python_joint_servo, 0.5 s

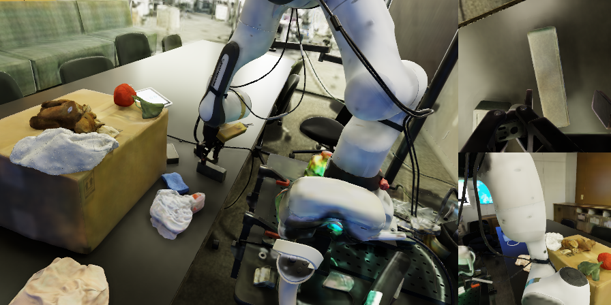R joints -29 45 0 -127 3 172 -10, 435 -245 77, -2 0 -100, 38 92 -1, 67. Camera 177 666 688, 17 -84 -51, -94 -29 16
arm.servo_j([-0.503, 0.785, 0.007, -2.217, 0.045, 3.009, -0.177])
arm.gripper.move(0.067)

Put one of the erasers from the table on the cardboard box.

arm.servo_j([-0.562, 0.913, 0.029, -2.165, -0.052, 3.093, -0.325])
arm.gripper.move(0.066)
